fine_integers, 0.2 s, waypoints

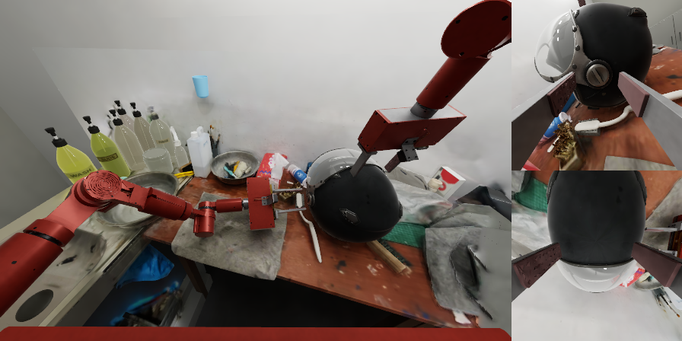R 477 -310 266, 25 1 -97, -15 99 -2, 94. L 505 -145 118, 10 -100 2, -86 -9 -50, 56. Base. Head 0 38. Camera 108 0 540, 80 0 -61, 0 -100 0
47748,-30995,26572,-2289,28832,-69,9400,50460,-14486,11812,9948,-15410,16604,5611,0,0,0,-2,6612

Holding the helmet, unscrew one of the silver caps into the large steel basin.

47730,-31012,25743,-2284,28844,-55,9400,50468,-14483,11814,9951,-15408,16605,5559,-1,1,-1,0,6599
